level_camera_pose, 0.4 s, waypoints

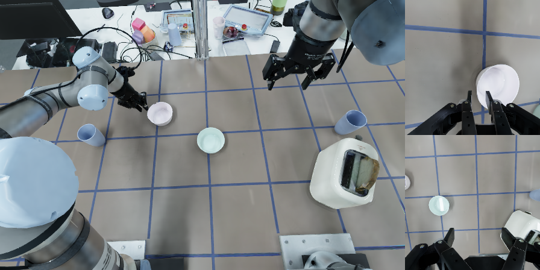R 206 425 330, -2 100 0, 100 2 0, 87. L -304 711 463, 26 97 1, 97 -26 4, 29. Camera 799, -5 91 41, 100 5 0
R552606333498600500600502500087 L424678366526597501597474504029

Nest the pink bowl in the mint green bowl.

L426688365526597501597474504028
